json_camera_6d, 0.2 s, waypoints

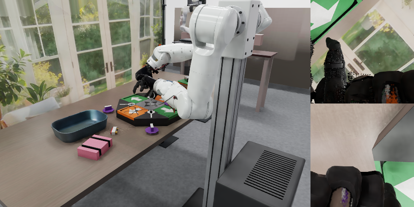R -68 -95 1471, 21 93 30, 98 -20 -6, 86, tips -54 -97 195, -36 -212 200, 0 -131 118, 8 -123 102, 20 -127 101. L -67 -62 1349, -38 65 65, -62 -71 34, 25, tips -29 143 189, -13 166 183, -19 132 96, -3 134 89, 8 132 78. Camera 550, 0 -92 -38
{"right": {"position": [-0.068, -0.095, 1.471], "rotation": [-0.008, -0.310, 0.951, 0.978, -0.199, -0.057], "gripper": 0.086, "thumb": [-0.054, -0.097, 0.195], "index": [-0.036, -0.212, 0.200], "middle": [0.000, -0.131, 0.118], "ring": [0.008, -0.123, 0.102], "little": [0.020, -0.127, 0.101]}, "left": {"position": [-0.067, -0.062, 1.349], "rotation": [-0.686, 0.275, -0.674, -0.619, -0.706, 0.343], "gripper": 0.025, "thumb": [-0.029, 0.143, 0.189], "index": [-0.013, 0.166, 0.183], "middle": [-0.019, 0.132, 0.096], "ring": [-0.003, 0.134, 0.089], "little": [0.008, 0.132, 0.078]}}

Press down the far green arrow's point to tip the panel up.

{"right": {"position": [-0.070, -0.077, 1.476], "rotation": [-0.009, -0.305, 0.952, 0.977, -0.204, -0.056], "gripper": 0.088, "thumb": [-0.053, -0.098, 0.195], "index": [-0.035, -0.211, 0.200], "middle": [0.000, -0.131, 0.118], "ring": [0.008, -0.123, 0.102], "little": [0.020, -0.127, 0.101]}, "left": {"position": [-0.067, -0.063, 1.349], "rotation": [-0.678, 0.278, -0.680, -0.628, -0.700, 0.340], "gripper": 0.023, "thumb": [-0.029, 0.143, 0.189], "index": [-0.013, 0.166, 0.183], "middle": [-0.019, 0.132, 0.096], "ring": [-0.003, 0.134, 0.089], "little": [0.008, 0.132, 0.078]}}
